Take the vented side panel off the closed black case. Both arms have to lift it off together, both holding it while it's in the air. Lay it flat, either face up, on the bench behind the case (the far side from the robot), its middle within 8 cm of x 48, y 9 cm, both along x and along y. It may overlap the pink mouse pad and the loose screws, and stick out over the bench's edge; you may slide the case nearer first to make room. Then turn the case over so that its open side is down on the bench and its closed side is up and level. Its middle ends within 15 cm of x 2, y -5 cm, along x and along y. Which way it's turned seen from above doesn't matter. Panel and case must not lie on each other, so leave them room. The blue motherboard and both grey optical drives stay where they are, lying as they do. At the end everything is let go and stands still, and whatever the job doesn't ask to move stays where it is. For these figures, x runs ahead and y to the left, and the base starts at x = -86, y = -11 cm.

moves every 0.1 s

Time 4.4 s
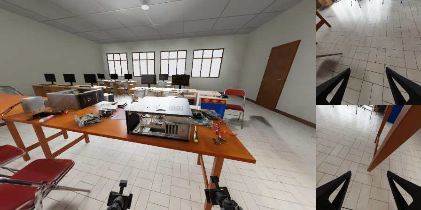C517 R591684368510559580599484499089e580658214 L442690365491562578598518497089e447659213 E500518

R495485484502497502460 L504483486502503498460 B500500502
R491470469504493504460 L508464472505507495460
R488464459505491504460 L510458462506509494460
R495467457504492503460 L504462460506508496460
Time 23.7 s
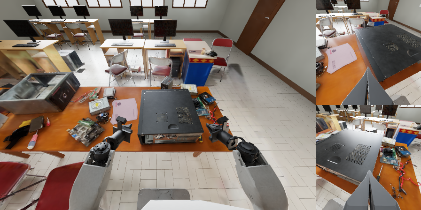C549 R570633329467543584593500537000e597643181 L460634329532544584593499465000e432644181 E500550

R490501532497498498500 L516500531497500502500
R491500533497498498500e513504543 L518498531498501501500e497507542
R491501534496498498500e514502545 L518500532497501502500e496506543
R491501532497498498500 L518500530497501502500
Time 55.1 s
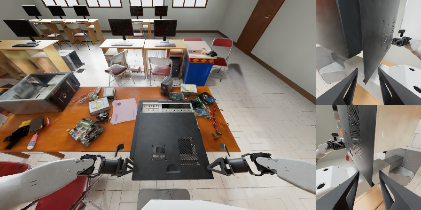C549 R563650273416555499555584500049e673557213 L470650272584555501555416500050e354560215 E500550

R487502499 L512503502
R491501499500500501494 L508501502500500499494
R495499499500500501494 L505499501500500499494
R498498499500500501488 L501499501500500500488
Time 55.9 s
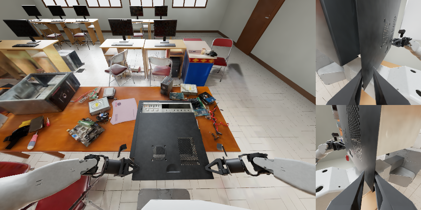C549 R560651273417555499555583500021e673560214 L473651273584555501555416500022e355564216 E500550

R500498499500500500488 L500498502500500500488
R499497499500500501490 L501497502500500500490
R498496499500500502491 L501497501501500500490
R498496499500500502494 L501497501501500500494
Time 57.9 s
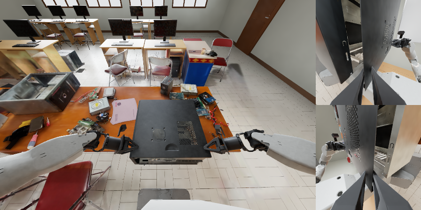C549 R560638295416555500555584499016e671567220 L472638296584554502554416501017e356569222 E500550

R496495538 L500493543504498500500
R495494537 L500493543504498500500
R496494538502502501500 L500492544505498500500
R496494538502503501500 L499493545505498500500
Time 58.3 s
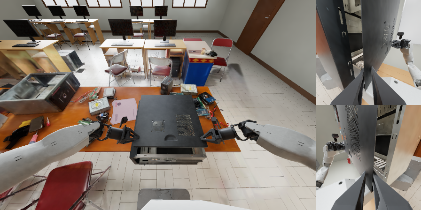C549 R559638307416555501555584498016e669575225 L471638308584554503554416501017e359576227 E500550

R495494536502503501500 L499492543505498501500
R496493537503502500500 L500492543504498501500
R496493539503502500500 L500491544504499500500
R496493538503502501500 L500491543505499500500
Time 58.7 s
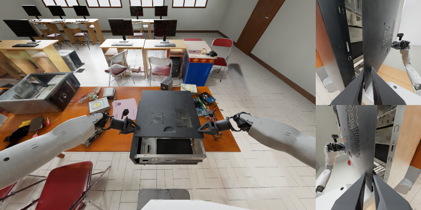C549 R558638321417555503555583498016e664583233 L471638324584554505554416500017e363585235 E500550

R495493538502502501500 L500491543505498500500
R496493539 L501491544504498500500
R496492538503502501500e490505525 L501491543504498500500
R495492538503503501500e490502525 L500490544505498501500e512504527
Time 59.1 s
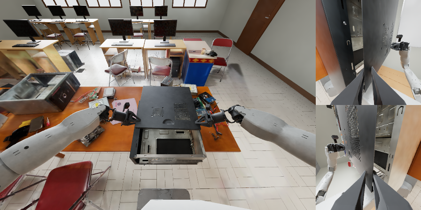C549 R558638332417555505555583497016e660588240 L470638336584554507554416499017e368591241 E500550

R495489540503502501500 L500489544505498500500e511501528
R495488540503502500500 L499486546505498500500
R494490540503503501500 L499486546505499501500
R495492538 L500489545504498501500
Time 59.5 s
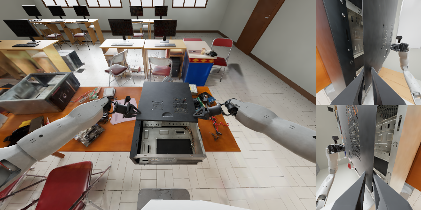C549 R557638347417555507555584497016e655591250 L469638352584553510554416498017e373592252 E500550

R496493536e487499526 L501491542504498501500e513496529
R495492537502502500500e488494528 L500490542504498501500e510486531
R495488539503502500500 L499485545505499500500
R495485539503502501500 L499482547506499500500
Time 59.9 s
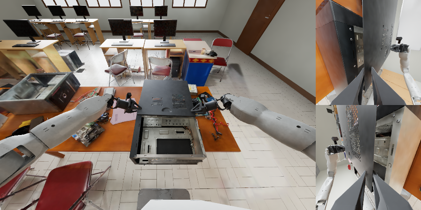C549 R557640359417556508556583496016e651591259 L469640363584553511554416498017e377591261 E500550

R496485528503502501500 L501481537505499501500
R498486523503502501500 L502483530505499501500
R496490520 L501486525504499500500
R495493519 L500491523503499501500
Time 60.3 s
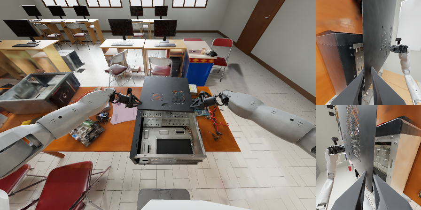C549 R557639366417555510555583496016e648588265 L469638372584553513554416497017e380587268 E500550

R497490518 L501489520503499500500
R497487516 L501485520504499500500
R497487515 L501486518504499500500
R497490512 L501489516503499501500
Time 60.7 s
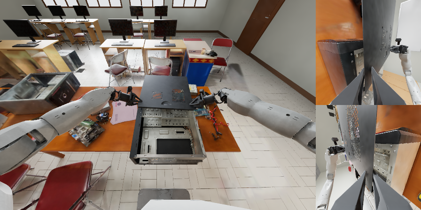C549 R556638370417555510555583496016e647585269 L469638377584553514554416496017e382586272 E500550

R497492511 L501490514
R497491512 L501489515
R496490511 L500488514503499500500
R497490508e497501502 L501488512503499500500
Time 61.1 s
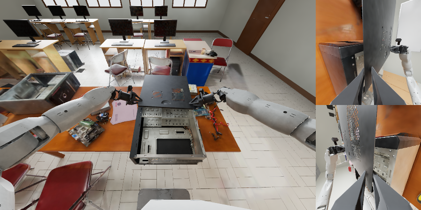C549 R556638373417555510555583496016e646584271 L468638379584553514554416496017e383585274 E500550

R497491505e498503500 L501489509
R497493504e499503499 L502490507
R497493504e499503499 L501490507
R497493503e499504499 L501490507
R497493503e499504499 L501490507
R497492503e499504499 L501490507
R497493503e499504499 L501491507
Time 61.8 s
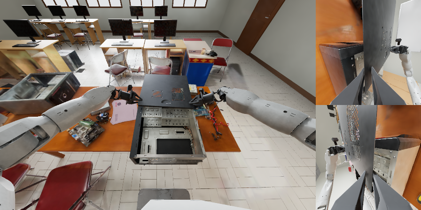C549 R556638373417555511555583496016e646583272 L468637380583553514554416496017e383584274 E500550

R497494503e499504499 L501493505
R497494502e499504499 L501494505
R497494502e499504499 L501494505
R497494502e499504499 L501494504
R497494502e499504499 L501494504
R497494502e499504499 L501494505
R497494502e499504499 L501494504
R498495502e499504498 L501495504
R498495502e499504498 L501495504
R498495502e499504498 L501495504
R498496501e499505498 L501495504
R498497501e499505498 L501495504
R498497501e499505498 L501496503
R498497501e499505498 L501496503
R498497501e499505498 L501496503
R498497501e499505498 L501496503
R498497500e499505498 L501496503
R498498500e499505498 L501497502
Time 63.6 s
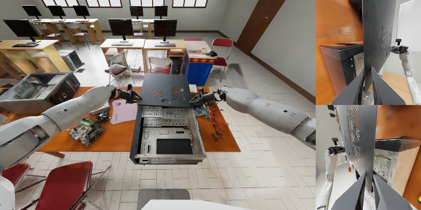C549 R556637374417555511555583497016e646583272 L468636381583553515554416495017e383584274 E500550

R498498500e499505498 L501497502
R498498500e499505498 L501497502
R498498500e499505497 L501497502
R498498499e499505497 L501497502
R498498499e499505497 L501497501
R498498499e499505497 L501497501
R498499499e499505498 L501498501
R498499499e499505498 L501498501
R498499499e499505498 L501498501
R498499499e499505498 L501498501
R498499499e499505498 L501498501
R498499499e499505498 L501498501
R498499499e499504498 L501498500
R498499499e499505498
R498499499 B503504501
R498499499 B507507502
R498499499 B510511502
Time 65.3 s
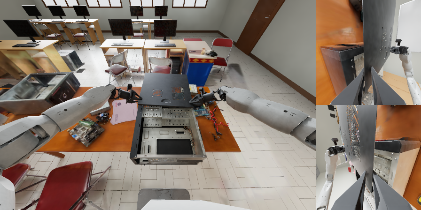C549 R556637374417555512555583497016e646583272 L468636381583553516555416495017e383584274 E500550

R498499499 B513513503
R498499499e500503498 B513514503
R498499499e500503498 B514514503
R498499499 B513514503
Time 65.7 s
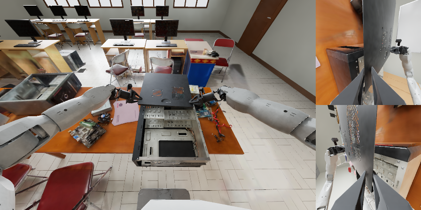C549 R556637374417555512555583497016e646583272 L468636381583553516555416495017e383584274 E500550

B514514503
B513515503
B513515503
B513515503
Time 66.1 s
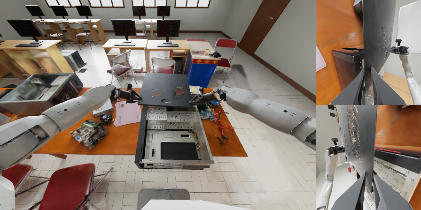C549 R556637374417555512555583497016e646583272 L468636381583553516555416495017e383584274 E500550

B514514503
B514514503
B514514503
B513514503
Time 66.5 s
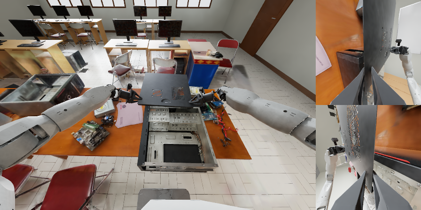C549 R556637374417555512555583497016e646583272 L468636381583553516555416495017e383584274 E500550

B513515503
B513515503
B513515503
B514514503
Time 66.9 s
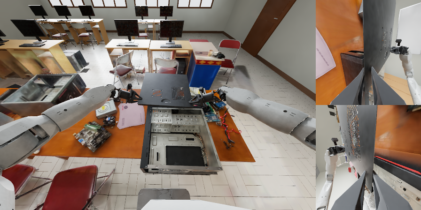C549 R556637374417555512555583497016e646583272 L468636381583553516555416495017e383584274 E500550

B514514503
B514514503
B513514503
B513514503
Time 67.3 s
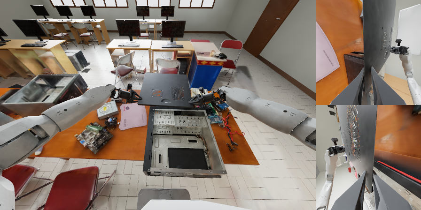C549 R556637374417555512555583497016e646583272 L468636381583553516555417495017e383584274 E500550

B513514503
B513514503
B514515503
B514515503
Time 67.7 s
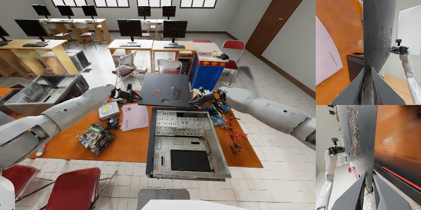C549 R556637374417555512555583497016e646583272 L468636381583554516555417495017e383584274 E500550

B514515503
B514515503
B513514503
B513514503
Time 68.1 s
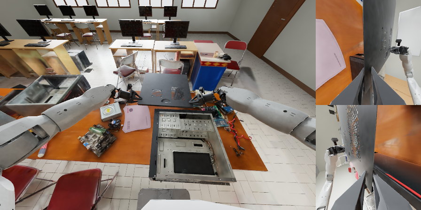C549 R556637374417555512555583497016e646583272 L468636381583554516555417495017e383584274 E500550

B513514503
B513514502
B514514503
B514515503
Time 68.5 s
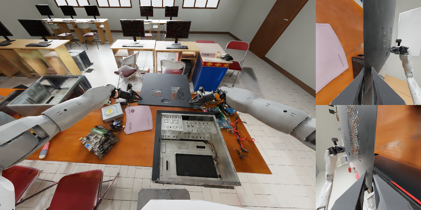C549 R556637374417555512555583497016e646583272 L468636381583554516555417495017e383584274 E500550

B514515503
B513515503
B513514503
B513514503
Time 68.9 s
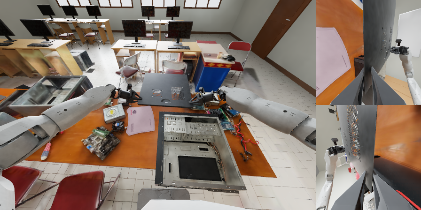C549 R556637374417555512555583497016e646583272 L468636381583554516555417495017e383584274 E500550

B513514503
B514514503
B514514503
B514514503
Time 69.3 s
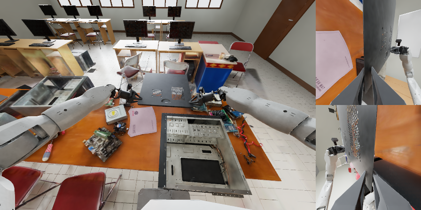C549 R556637374417555512555583497016e646583272 L468636381583554516555417495017e383584274 E500550

B514515503
B513515503
B513515503
B513514503
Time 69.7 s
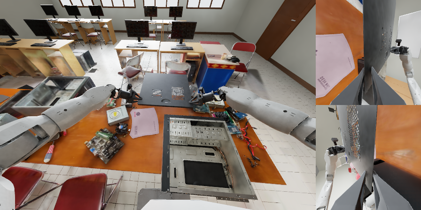C549 R556637374417555512555583497016e646583272 L468636381583554516555417495017e383584274 E500550

B513514503
B514514503
B514514503
B514514503
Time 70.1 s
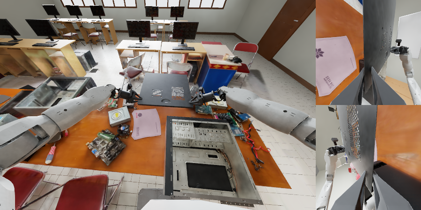C549 R556637374417555512555583497016e646583272 L468636381583554516555417495017e383584274 E500550

B514515503
B513515503
B513515502
B513514502
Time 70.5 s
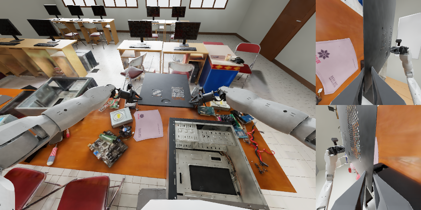C549 R556637374417555512555583497016e646583272 L468636381583554516555417495017e383584274 E500550

B510511502
B507507501
B504504501
hold
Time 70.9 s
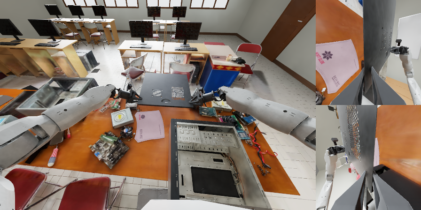C549 R556637374417555512555583497016e646583272 L468636381583554516555417495017e383584274 E500550

hold
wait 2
R501514500500501497500e497507499 L501514502500501502500
R502529501499502495500e494511501 L501529505500501505500
R502529500499501496500 L501529503499501505500
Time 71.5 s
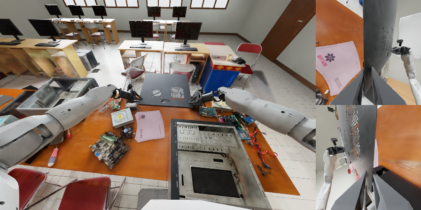C549 R556640375418556513557582497017e644585272 L468640383582555516557418494018e385585276 E500550

R503535499498501495500 L503532501499501505500
R503539499498501493500 L503537501499501505500e511503510
R502529502499501494500 L503529502500501505500e509498510
R501530501499501495500 L503525505501501505500
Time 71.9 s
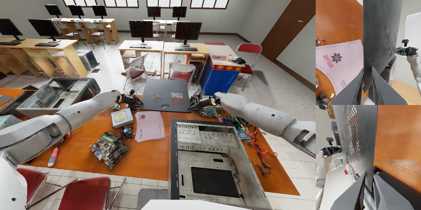C549 R556653374422561512561579495018e642589273 L468654383578560515562421495020e389587279 E500550

R502534503500502494500 L504525507501502505504
R503529503500502494500 L504522505500502505500
R504532501499501494500 L506527503500501505500
R504537501499501493504 L506532503500502505500e516500514
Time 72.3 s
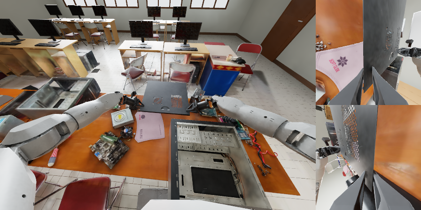C549 R557662376425565513565576493019e639592274 L468663386575565514566425494021e394589282 E500550

R504532501499501493500 L505527502500501504500e513496513
R501532500498501494500 L504524501499501506500
R501534501498501494500 L504524503500501506504
R501538503498501493500 L504531503500501507500
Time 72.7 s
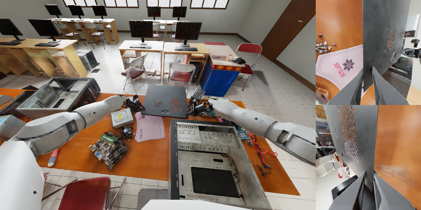C549 R557675376430570512570571491020e634596276 L468675387569571514572431494022e399590286 E500550

R500541500498500492500 L504537499499501508500
R501532499498500494504 L505528496498501505500
R501520499498500496500 L506517496497501503500
R501511500498500498500 L505508497497501501500
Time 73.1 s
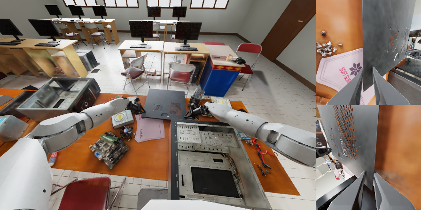C549 R558685375434574509574567488021e629599278 L468685387564576512577436495023e404593288 E500550

R500509502498500498500 L505507498497501501500
R500510501 L504508498497501502500
R499510501498500498500 L503509497497501502500
R501506501499500497514 L502505497499501503514
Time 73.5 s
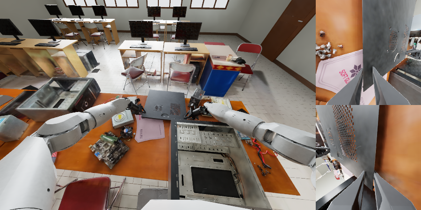C549 R558688375435575507574566487022e627600279 L469687387563577510578437496023e406594289 E500550

R503503500501500496509 L500503497500501504508
R505501500501500496505 L498499497501501503500
R510501500501501496500 L495496499501500502500
R516501500501502496500 L490497499501500502500
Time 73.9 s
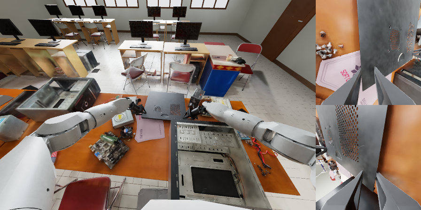C549 R557688375439579507578561490031e627599280 L469688387556582511583445493032e406594289 E500550

R521502499501502496500 L485497500501499502500
R526504499501502495500 L481498500502499503500
R529505499502502494500 L477500500502499504500
R530488500502502493500 L477484500502499502500
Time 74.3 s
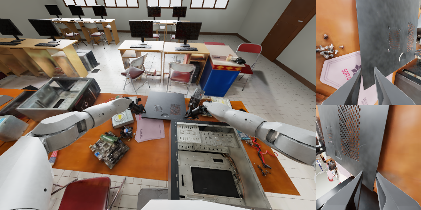C549 R557686375440580508579560492031e629598279 L468686387554583513584447490031e404592289 E500550

R530469500502502493500e527477491 L476468500
R525450503502503497500 L477452501
R520442507502503498500 L481445502500498499500
R521451504501503497500 L486448498
